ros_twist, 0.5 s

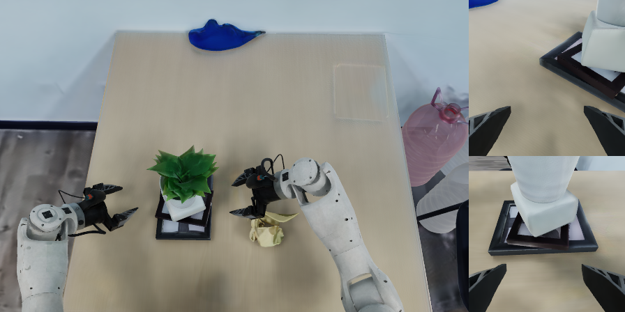R 453 40 85, 1 78 -63, 100 -2 -1, 80. L 457 368 47, 52 -62 -58, -77 -64 -1, 80. Camera 20 28 1194, 46 2 -89, 2 -100 -1

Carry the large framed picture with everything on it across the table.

right_twist: {linear: {x: 0.004, y: 0.018, z: -0.026}, angular: {x: 0.00, y: 0.00, z: 0.00}}
right_gripper: {position: 0.080}
left_twist: {linear: {x: 0.001, y: -0.023, z: -0.013}, angular: {x: 0.00, y: 0.01, z: -0.01}}
left_gripper: {position: 0.024}
